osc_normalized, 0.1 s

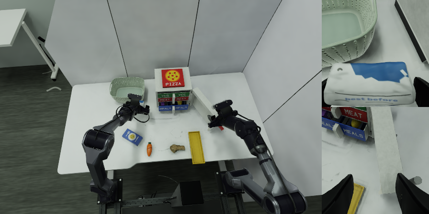R 280 -237 229, 63 24 -74, 37 -93 1, 50. L 448 141 69, 61 -21 -77, -32 -95 1, 89. Camera -99 32 1038, 48 -1 -88, -7 -100 -2

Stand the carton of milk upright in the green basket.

[0.000, 0.000, 0.000, 0.000, 0.000, 0.000, 0.00, -0.001, 0.002, -0.002, 0.005, 0.000, -0.005, -0.80]
